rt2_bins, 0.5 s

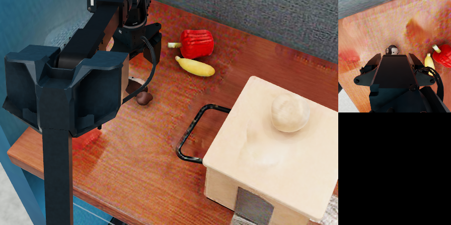R 359 185 61, 3 3 -100, 98 -20 2, 56. Camera -32 -138 627, 49 33 -80, 56 -83 0

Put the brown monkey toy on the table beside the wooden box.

0 129 130 103 128 126 125 2
